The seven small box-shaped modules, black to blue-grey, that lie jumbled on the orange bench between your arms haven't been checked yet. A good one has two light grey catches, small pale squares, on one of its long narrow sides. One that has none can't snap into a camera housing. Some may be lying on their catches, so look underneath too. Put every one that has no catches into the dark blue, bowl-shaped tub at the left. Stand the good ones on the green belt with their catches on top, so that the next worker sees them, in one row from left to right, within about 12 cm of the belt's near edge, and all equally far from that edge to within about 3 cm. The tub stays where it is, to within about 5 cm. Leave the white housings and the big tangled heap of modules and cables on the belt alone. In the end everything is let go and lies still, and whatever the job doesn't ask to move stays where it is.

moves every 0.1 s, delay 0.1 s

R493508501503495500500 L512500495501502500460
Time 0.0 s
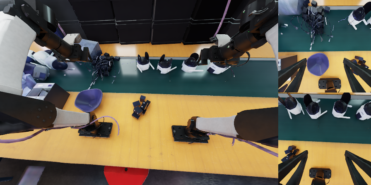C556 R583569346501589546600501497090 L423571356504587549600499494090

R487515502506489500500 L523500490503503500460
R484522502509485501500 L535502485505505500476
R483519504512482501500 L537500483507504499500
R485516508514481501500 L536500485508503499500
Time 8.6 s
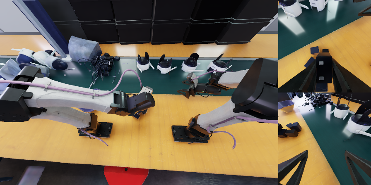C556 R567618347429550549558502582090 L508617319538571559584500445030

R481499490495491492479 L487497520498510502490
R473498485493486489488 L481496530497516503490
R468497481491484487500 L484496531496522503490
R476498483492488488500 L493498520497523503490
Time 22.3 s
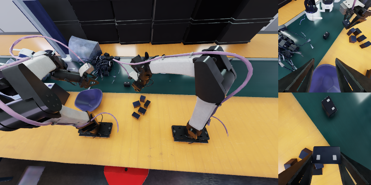C556 R494623350474595520566502575052 L431602349562568540554500416051

R494491541517530514490
R495491541518530514490
R495493540519530513490
R496495539519530512490
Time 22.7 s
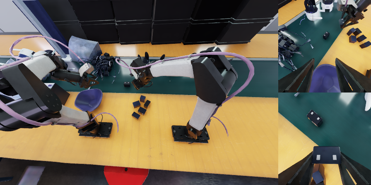C556 R494625357475590536583500556052 L431602349562568540554500416051

R496499537519530511490
R496504535519529509490
R498512530518529507490
R500515528518530507490
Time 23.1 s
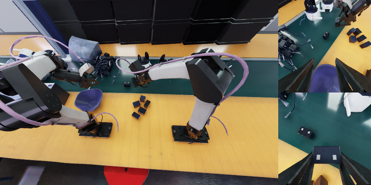C556 R494626365482582554594499534052 L431602349562568540554500416051

R501515523520530506490
R503514520520531506490
R504515516518525505490
R504513515514519506490
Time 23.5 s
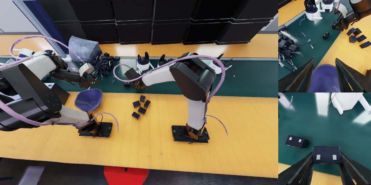C556 R493633368496575566599496511052 L431602349562568540554500416051

R504510514512514506490
R504508513510511505490
R503508510509509504490
R502508508508507503490
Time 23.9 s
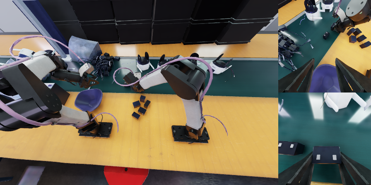C556 R494637370502570571600497500052 L431602349562568540554500416051

R502508507507506503490
R502508506507506503490
R503509506507506503490
R503507505506505503490
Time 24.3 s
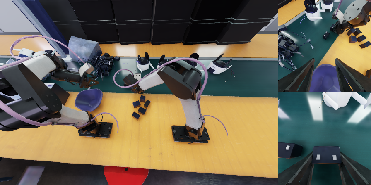C556 R494640370504569572600497498052 L431602349562568540554500416051

R503504505506504503490
R503501506505504503490
R502500506505504502490
R503500505505504502490
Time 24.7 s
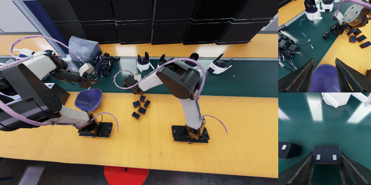C556 R494641370504568573600498497052 L431602349562568540554500416051

R502500506505504502490
R502500505505503502490
R501501504503502502490
R501500502
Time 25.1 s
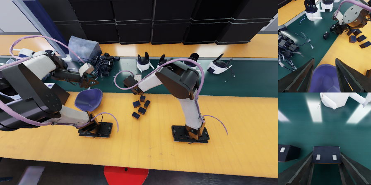C556 R495641371505566575600499495052 L431602349562568540554500416051

hold
hold
hold
hold
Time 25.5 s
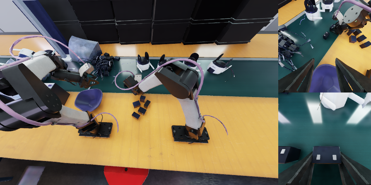C556 R494641371505565576600500494052 L431602349562568540554500416051

R501500500500500499522
R501500499500500499522
R500500499500500500515
hold
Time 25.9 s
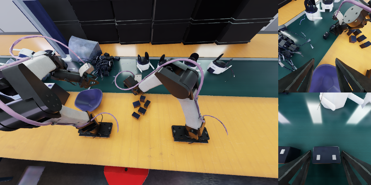C556 R495641371505565576600500494073 L431602349562568540554500416051

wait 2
R500488494 L512500497499504502500
R499476489 L524499494497508504500
R503463484500497500500 L535500492496511507500
R506449483501495501500 L537503491495512508500
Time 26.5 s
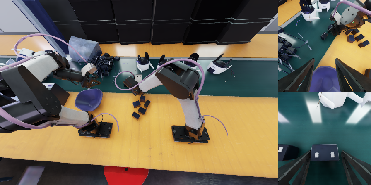C556 R495640370506566575600499494073 L436602348562570535548500413051

R509448485502494501500 L532505492495510508500
R520460487502489500500 L529508493495509509500
R529475487501484498500 L528510494496509509500
R535484487501481498500 L529510495496509510500
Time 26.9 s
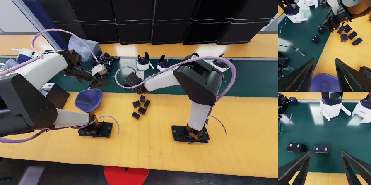C556 R500627364501563577600501499073 L449603344561576522534500406051

R533481494503480501500 L529511496497509510500
R527477497505478504500 L529511497498509510500
R523476497506476505500 L528511499498509510500
R522477496506475505500 L529513500499509510500
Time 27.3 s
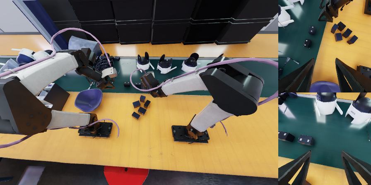C556 R516626360492565576599498512073 L460605340556582510519499402051

R522479495506474504500 L530514501499509511500
R521480493507474504500 L530512504501509510500
R520481492507473504500 L530511506502509510500
R521482490507471504500 L531510507503509510500
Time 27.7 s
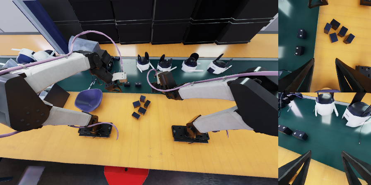C556 R530623358479563575596500527073 L471611336548588499504496400051

R520482490507471504500 L531510506503509509500
R520483487507470504500 L532511506504510509500
R519486484506469504500 L532513506504510509500
R519489480505468504500 L533513506504510509500
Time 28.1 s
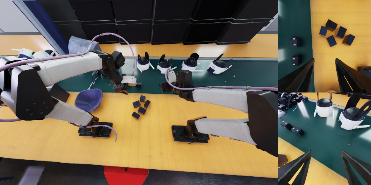C556 R544620357466559573591501541073 L481615334538592493490497401051

R518491478504468504500 L533514506505510509500
R516490476505467504500 L533514505505511509500
R514486479506468505500 L531514505505510508500
R504485484507472505500 L522510507504507506500
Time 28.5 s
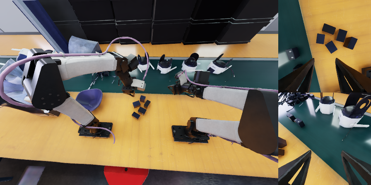C556 R558620353453559566583502556073 L491619332528595490476497403051

R500487484506475506500 L518509507504505505500
R498488484505478506500 L517508507504504504500
R502487486505481506500 L517508506504505504500
R503486489505484506500 L516509504503504504500
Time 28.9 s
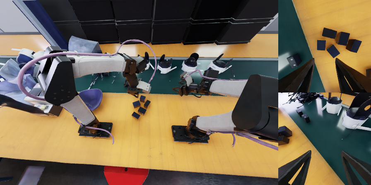C556 R563620350442557558572502569073 L497622332522597491469498405051

R500486489505486507500 L513507505503503503500
R498487490505488507500 L512506506503503502500
R497486491505489507500 L511505507503502502500
R498486493505490507500 L511505507503502502500
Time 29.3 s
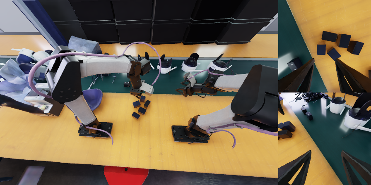C556 R567620349437557553565501576073 L500624331519598491465498406051

R499485494504491507500 L511505506502502502500
R499485495504493507500 L511505505502502502500
R496485495504494507500 L508504505
R493486496504496507500 L505504505
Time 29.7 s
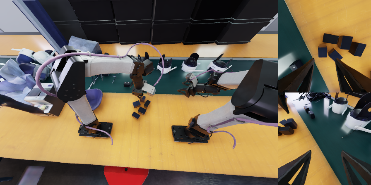C556 R569620347434556550561500579073 L502625331517598492462499407051

R492486498503497508500 L503503505
R493486499503498508500 L503503505
R493486499503498508500 L504502505
R494486500503498508500 L504503505
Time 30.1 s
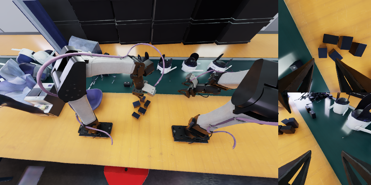C556 R569620347433556549559500581073 L503625332517598492462499407051

R495487500503498507500 L503502505
R496490501502499505500 L502501503
R497494500501499503500 L501500502
R498497500
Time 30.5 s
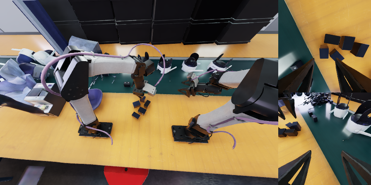C556 R568617347430551549558502581073 L503626332516598493462499407051

hold
hold
hold
hold
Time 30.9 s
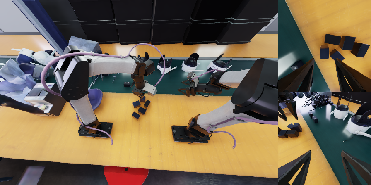C556 R567616347429550549558502582073 L503626333516598493462500407051

L501507500500500501500
L501515501501499502500
L501523500502499504500
L500528499502499505500
L497529497501499506500
L495528498501499506500
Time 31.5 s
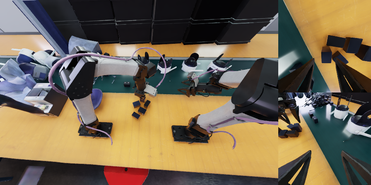C556 R567616347429550549558502582073 L505631334514599495462500407051

L495523498501499505500
L495519498501500504500
L496513497501500503500
L495509497
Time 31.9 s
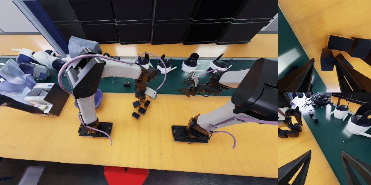C556 R567616347429550549558502582073 L505637334510599496463501407051

L495507496
L494506495
L494506494
L493506494498500503500
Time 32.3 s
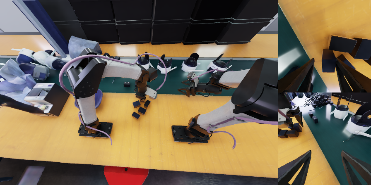C556 R567616347429550549558502582073 L505638334510599498463502407051

L494505495499500502471
L496503497499500501471
L497501498499500501484
L498501499499500501493
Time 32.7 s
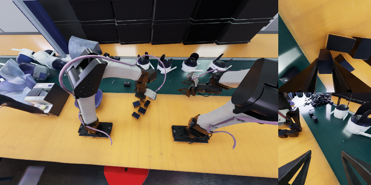C556 R567616347429551549558502582073 L504639333509600497463500407030

L498501498499500501492
L498501499499500501492
L498491499
L498481499
L499462499
L502443501
L504448503502500497490
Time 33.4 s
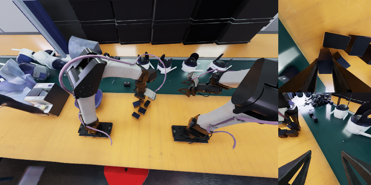C556 R567616347429551549558502582073 L502636332505600494463497407030

L502461501502500497490
L498478499
L500486500
L503486502502500497490
